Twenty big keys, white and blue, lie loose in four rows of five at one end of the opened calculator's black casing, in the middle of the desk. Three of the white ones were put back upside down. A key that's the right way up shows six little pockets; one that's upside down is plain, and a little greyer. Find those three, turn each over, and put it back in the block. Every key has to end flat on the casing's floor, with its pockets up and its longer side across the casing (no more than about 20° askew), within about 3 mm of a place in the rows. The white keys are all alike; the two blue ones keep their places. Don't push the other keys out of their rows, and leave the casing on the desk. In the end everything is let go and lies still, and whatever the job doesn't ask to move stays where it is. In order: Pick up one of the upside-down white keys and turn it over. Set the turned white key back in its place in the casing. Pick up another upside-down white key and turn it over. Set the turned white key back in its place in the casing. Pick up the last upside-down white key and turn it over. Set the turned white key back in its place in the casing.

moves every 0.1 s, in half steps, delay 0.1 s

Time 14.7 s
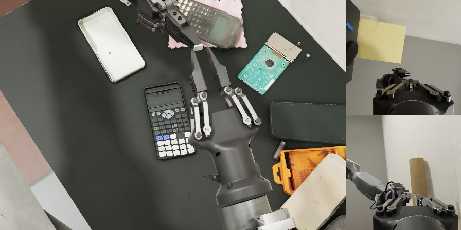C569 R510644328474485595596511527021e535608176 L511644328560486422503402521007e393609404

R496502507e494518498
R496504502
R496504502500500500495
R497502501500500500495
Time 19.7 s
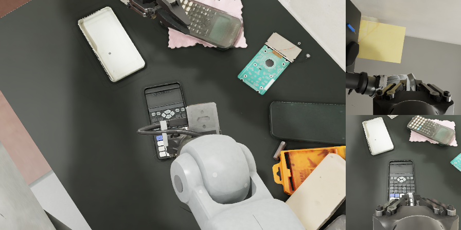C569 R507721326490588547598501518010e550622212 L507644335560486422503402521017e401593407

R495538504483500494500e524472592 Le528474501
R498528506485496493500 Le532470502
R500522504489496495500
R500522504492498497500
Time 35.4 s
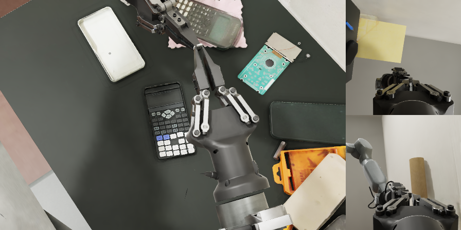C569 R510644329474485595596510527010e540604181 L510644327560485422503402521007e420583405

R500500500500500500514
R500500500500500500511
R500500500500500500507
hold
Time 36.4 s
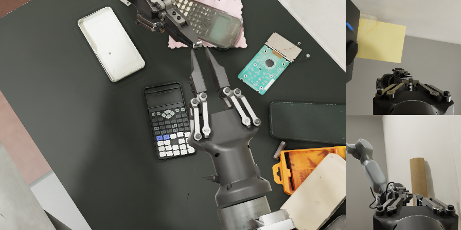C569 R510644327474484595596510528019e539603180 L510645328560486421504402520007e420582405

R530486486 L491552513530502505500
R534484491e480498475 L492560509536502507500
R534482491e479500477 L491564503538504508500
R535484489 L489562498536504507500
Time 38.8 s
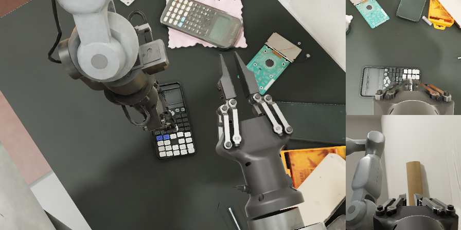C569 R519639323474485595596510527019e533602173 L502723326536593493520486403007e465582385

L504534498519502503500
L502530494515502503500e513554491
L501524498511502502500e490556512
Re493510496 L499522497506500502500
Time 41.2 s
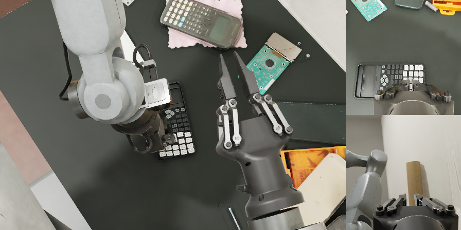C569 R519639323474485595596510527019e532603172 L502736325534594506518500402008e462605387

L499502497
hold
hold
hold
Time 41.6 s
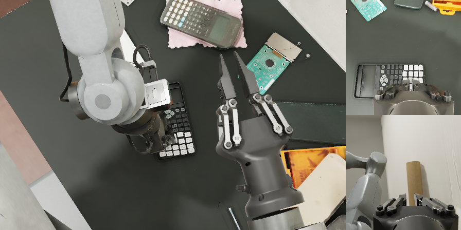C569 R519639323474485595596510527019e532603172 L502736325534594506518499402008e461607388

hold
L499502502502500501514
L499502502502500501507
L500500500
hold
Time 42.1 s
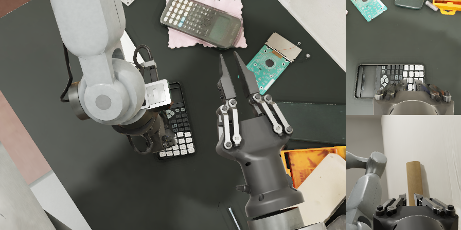C569 R519639323474485595596510527019e532603172 L502736325534594506518500402016e461607388

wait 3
L500498500
L500496500
L498492499
L496488495e486504510
L488488492e482508512
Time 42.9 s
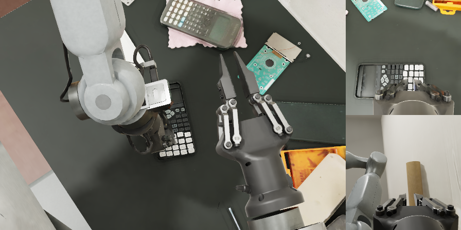C569 R519639323474485595596510527019e532603172 L502735326533594507518501402015e461607388

L481490485
L478494483
L480498487
L484500492
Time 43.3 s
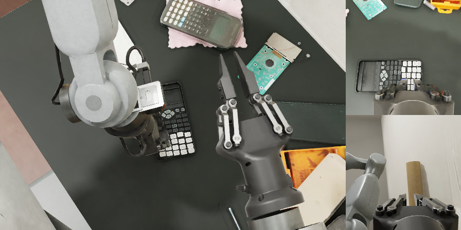C569 R519639323474485595596510527019e532603172 L499733323534594507519500402015e459609389

L485504493e487516506
L490506494e487518506
L488508492
L493506496
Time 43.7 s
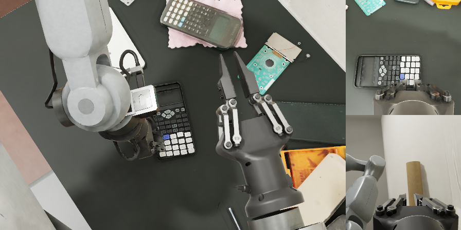C569 R519639323474485595596510527019e532603172 L497734322533594507518501402015e457611389

L495506497498500499495
L496508500500500500495
L497506501
L499506502
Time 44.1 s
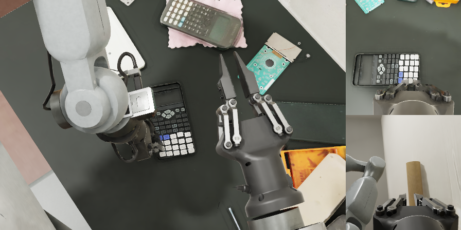C569 R519639323474485595596510527019e532603172 L496735322534594506518500402011e457612389

L499504502
Le492508505
Le492506505
hold
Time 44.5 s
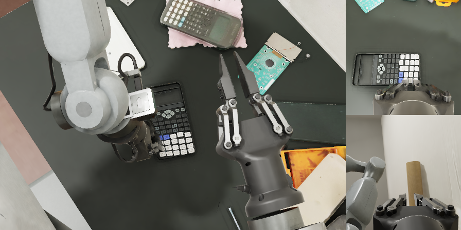C569 R519639323474485595596510527019e532603172 L496736322533594507518500402010e457613389

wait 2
L500502500
L500504500
L500504500
L500504500
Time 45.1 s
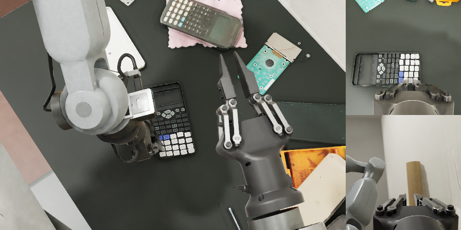C569 R519639323474485595596510527019e532603172 L496736322534594507518500402010e457613389

L500504500
L499506497
L498506499
L498506499e491510503
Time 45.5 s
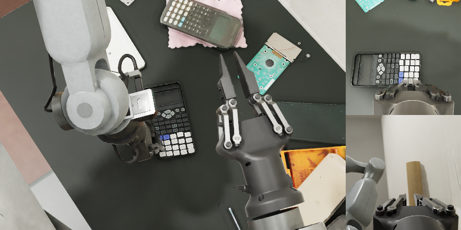C569 R519639323474485595596510527019e532603172 L496737322534594507519500402010e456614389

Le491508503
hold
hold
hold
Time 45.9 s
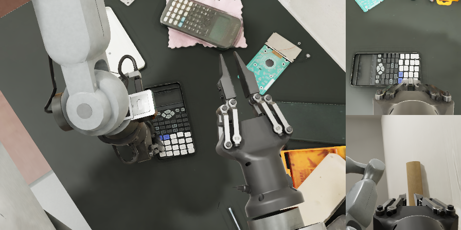C569 R519639323474485595596510527019e532603172 L496737322534594507518500402010e456615389

L500502500500500500495
L498502499500500500495
L498502499500500500495
L498500499500500500495
L498500499499500502495
L498498499499500502506
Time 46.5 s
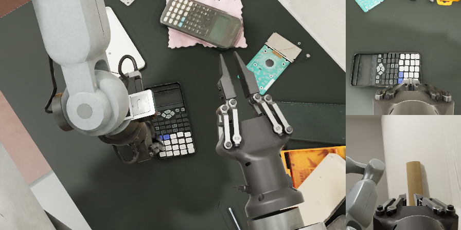C569 R519639323474485595596510527019e532603172 L496738322534594507518500402007e456615389

L500496500
L500492500
L500490500
L501484498
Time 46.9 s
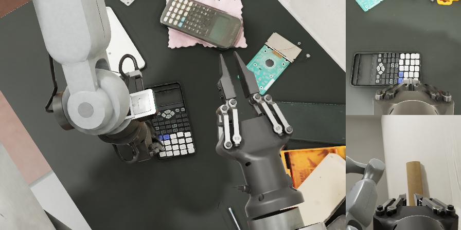C569 R519639323474485595596510527019e532603172 L496737322533594506519500402007e455615390

L500480500
L503468499491500496500
L504458500482498495500
L508440503471498493500
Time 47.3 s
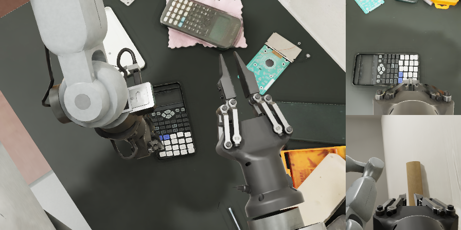C569 R519639323474485595596510527019e532603172 L496733322534594502519495402007e451611393

L510428499465498492500e391462558
L510422506463496491500e378466552
L511422502460494491500
L514422504460496491500
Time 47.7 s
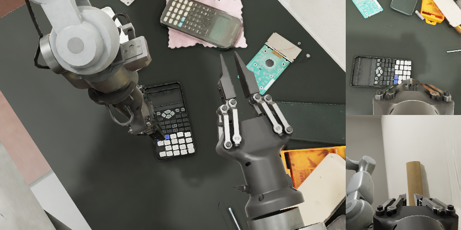C569 R519639323474485595596510527019e532604172 L498718322540589476520466408007e429603403

Re493508496 L515424507463496491500
Re493510496 L517426511463494491500
L517428511462494492500e409498505
L517428514462496492500e416504501
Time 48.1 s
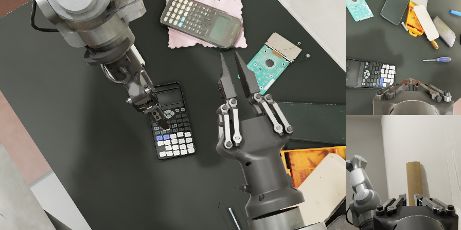C569 R519639324474484595596510527019e531604171 L499704322545578455519443420007e412599406

L517428514463494491500
L517430514463494491500
L516432513462496492500
L516432515464496493500
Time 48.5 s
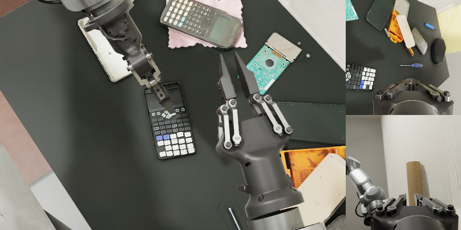C569 R519639323474484595596510527019e531604171 L502689323550559437517422440007e399599406

L516432515464494493500
L516430513462494492500
L516432513462496492500
L516432513462496492500
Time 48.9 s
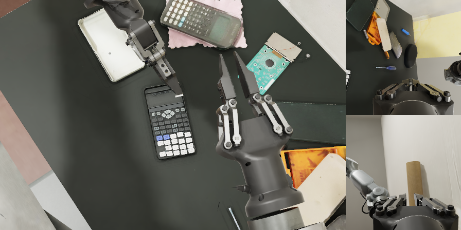C569 R519639323474485595596510527019e531605171 L505674324555536424514407465007e395599406

L516432513462494492500
R490506494 L514434511464496493500
R478512486 L512434510464496493500
R482508488 L510460506479498496500
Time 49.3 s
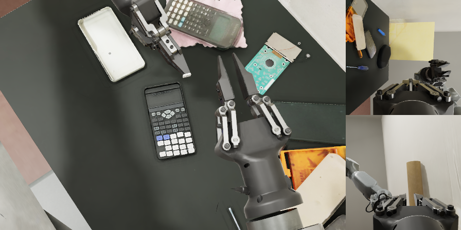C569 R517640322474485595596509527019e531604171 L508658326559508419508400496007e395602405

R483510494 L505468503481498497500
R483508496 L507456504477498495500
R480510494e493510496 L507460504477498495500
R486506496e493512496 L507474504485498497500
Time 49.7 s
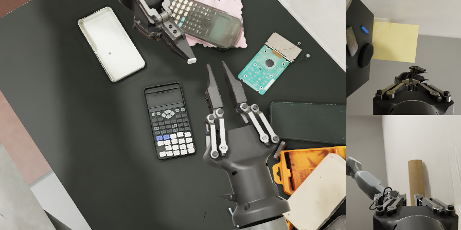C569 R514642321474485595596509527019e530605170 L509650327560494420505401511007e396603405

R488506507 L503480502489500498500e515488503
R489506514 L503476502489500498500e517484504
R487502516 L504480500491500499500
R491500513 L503482502494500498500
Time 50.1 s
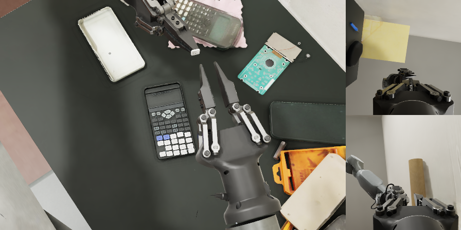C569 R513643322475485596596510527019e530607171 L510647328560488421504402518007e398602406

R492500512 L503484502494500498500
R492500512 L503490502
R494500513 L501496498e515482503
R494500513 Le517478504
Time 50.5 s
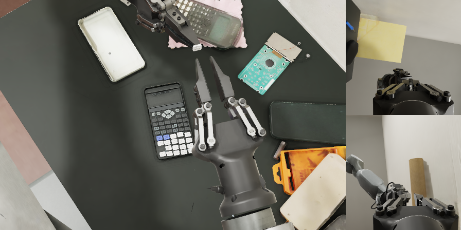C569 R511643325475485596596510527019e531609172 L510645328560485422504402521007e399602406

R495500511
R497500508
Re497510498 L500496500
Re495508497
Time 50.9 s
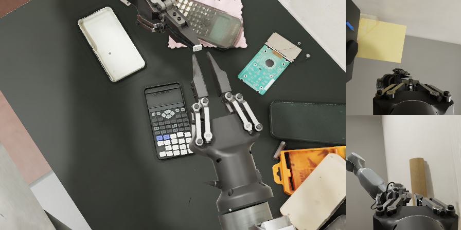C569 R511644326474485595596510527019e532610173 L510645328560485421504402521007e401600406

hold
hold
hold
hold
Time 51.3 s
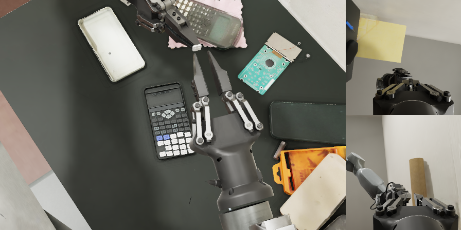C569 R511644326474485595596510527019e531611173 L510645328560485421504402521007e401600406

hold
R498502503
R495504508
R496502507
R496502507
R496502509
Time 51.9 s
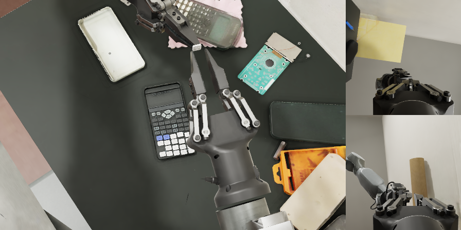C569 R510644327474485595596510527019e532612174 L510645328560485421504402521007e401600406

R496502509
R496502509
R498502506
R500500504e492512497
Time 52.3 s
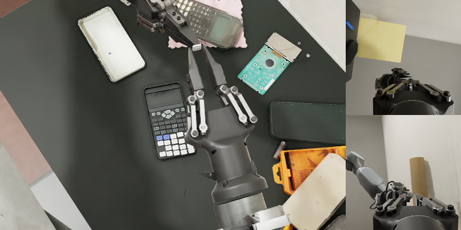C569 R509645329474484595596510527019e532614175 L510645328560485421504402521007e401600406

R501500503500500500495e493510496
R500500500500500500495
R500500500500500500492
R500498500500500500493
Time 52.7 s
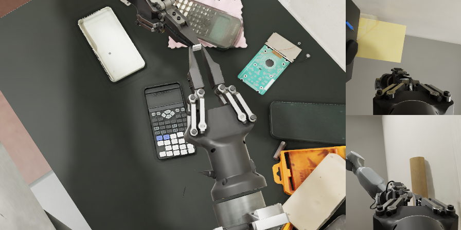C569 R509645329474485595596510527015e532615174 L510645328560485421504402521007e401600406

R500500500500500500494
R500500500500500500495
R500500500500500500495
R500500500500500500495
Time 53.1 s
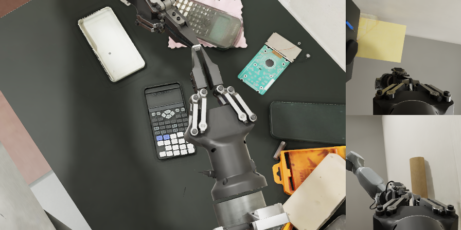C569 R509645329474485595596510527010e532615174 L510645328560485421504402521007e401600406

R500500500500500500506
hold
hold
hold
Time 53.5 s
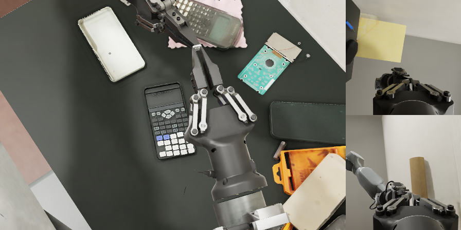C569 R509645330474485595596510527010e532615174 L510645328560485421504402521007e401600406

hold
L502500501500500500514
L502500501500500500510
L500500500500500500507
hold
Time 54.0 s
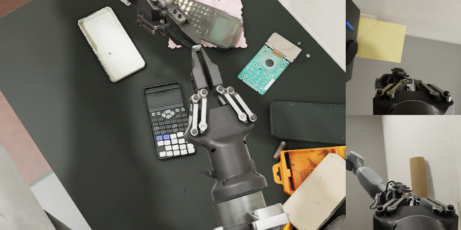C569 R509645329474485595596510527010e531615174 L510645328560485421504402521017e401600406

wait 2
R502500494 L498500506
R501502487 L497502512
R501518479492500497500 L493502522
R500536478482500495500 L490502527
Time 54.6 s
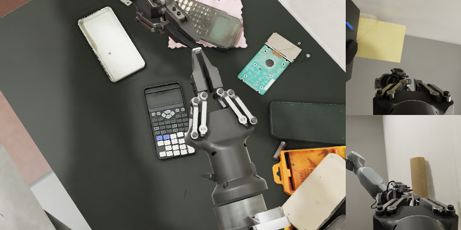C569 R509645328474486595596510527010e531614173 L510644329560485421504402522017e401599406

R494556480472500492500 L487500527e494478501
R492566483467502488500 L485498526e497474501
R493544488478502493500 L490500515
R491542492480500494500 L496504507
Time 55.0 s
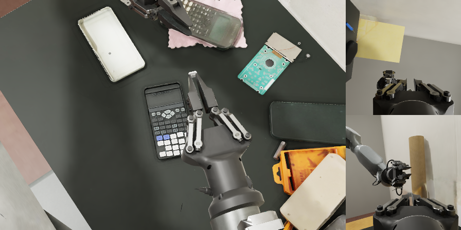C569 R508656325474505596596509525010e529609170 L508643334560485421503402522017e400596406

R490562494474500493500 L499504502
R490554494477500492500 Le518480502
R487556494477500492500 Le522476502
R486566496472500492500 L498504499
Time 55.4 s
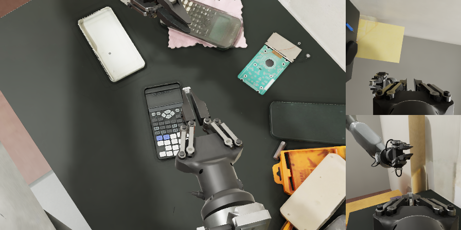C569 R506668323475523594597508524010e529608170 L507644335560485421503402522017e401595406

R484556499477500495500
R484552502478500493500
R483564501474500493500 Le525474502
R482552503478498493500 Le531468501
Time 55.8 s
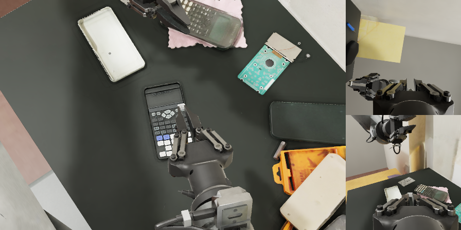C569 R504682322478543588597507521010e531611172 L507644335560485422504402522017e402593407

R481552504478498493500
R483562504474500493500
R480552506479498496500
R478552508479498496500 Le527474498
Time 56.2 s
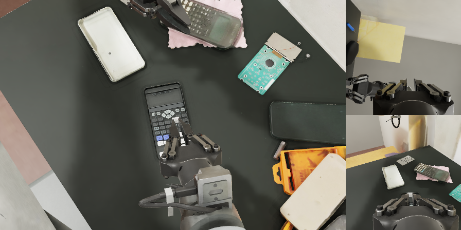C569 R502695322481559578598505520010e533617178 L507644335560485421504402521017e405591407

R485566505474500493500 Le532470499
R481554507478500493500
R480554509478498493500e529534566
R480564506474498493500e535532579
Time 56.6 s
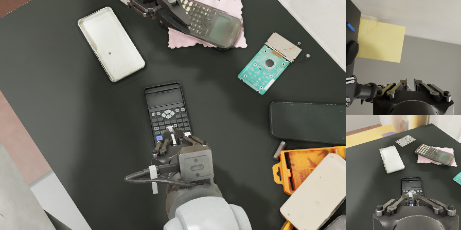C569 R499709321485575565598504519010e538626188 L507644335560485421504402521017e409587407

R485556509477498495500 Le527476498
R484556511475498494500 Le530472498
R487562506472500492500
R484546511478498493500
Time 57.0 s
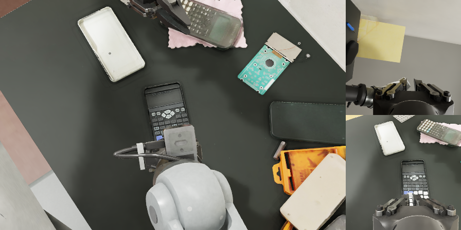C569 R498720321489586551598503517010e543630202 L507644334560485421504402521017e411585406

R492536509481496493500e544470609
R498534506481496493500 Le520482499
R500528507485496493500 Le521482497
R498522506490498494500
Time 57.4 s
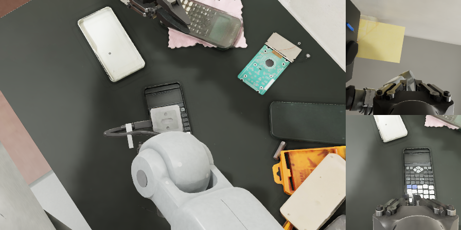C569 R496728321492592538598501518010e550627221 L507644335560485421504402522017e413584406

R499522502492498497500e512480555
R497514501e513472546
R505510503
R503512502
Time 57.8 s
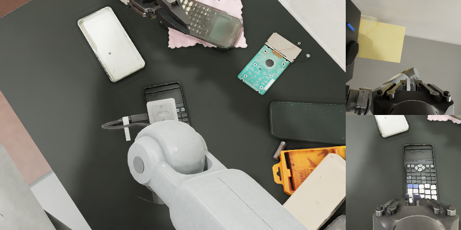C569 R495731322493594534598501519010e552623230 L507644335560485421504402521017e414583406

R503514499e508476531 Le511488498
R501512498e510466540 Le511490498
R504510498
R503510499
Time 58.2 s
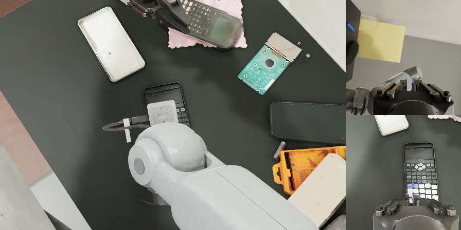C569 R496734322493594534598500519010e553619235 L507644335560485421504402521017e415582406

R500510500e504476534
R500508500e506466542
R504504500
R504502500
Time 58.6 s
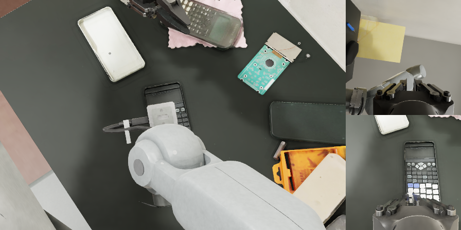C569 R495735322493594534598500519010e554616240 L507644335560485421504402521017e415582406

hold
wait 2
R501502498498502499509
R500502500
R499504502e503480525
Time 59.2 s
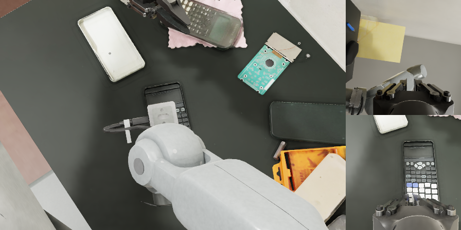C569 R496735322494594533598500518010e554614241 L507644335560485421504402521017e415582406

Re502472530
R504502498
R503502499
hold
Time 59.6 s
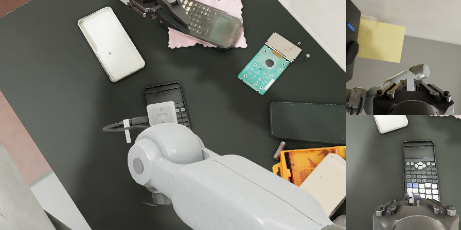C569 R496736322494594533598500518010e554612245 L507644335560485421504402521017e415582406

R500502500e500480522
Re500480522
hold
hold
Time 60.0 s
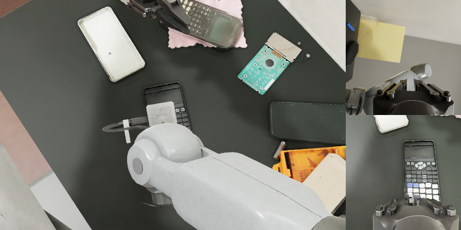C569 R496736322494594533598500518010e554610247 L507644335560485421504402521017e415582406

hold
hold
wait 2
R500502500500500500514
R500500500500500500509
